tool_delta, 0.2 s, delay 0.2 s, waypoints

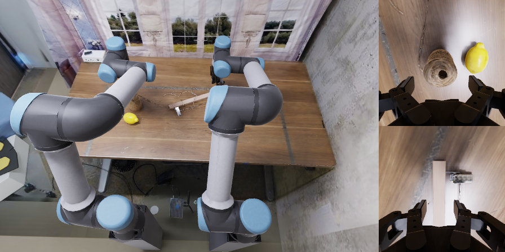R 162 988 872, -1 100 -1, 37 -1 -93, 44. L -298 928 780, 0 100 -1, -19 -1 -98, 85. Camera 1080, 1 86 52, 100 -1 0

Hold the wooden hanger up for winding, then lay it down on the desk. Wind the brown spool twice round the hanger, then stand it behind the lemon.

R500499461501500500501 L500499460500500500501
